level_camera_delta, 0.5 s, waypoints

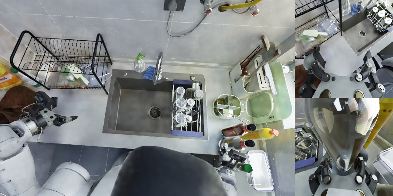R 455 851 29, 36 16 92, 93 1 -37, 68. L -372 675 178, 52 58 63, 79 -3 -62, 121. Camera 931, 0 95 32, 100 0 0

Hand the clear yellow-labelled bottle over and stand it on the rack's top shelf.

R499475501501499499459
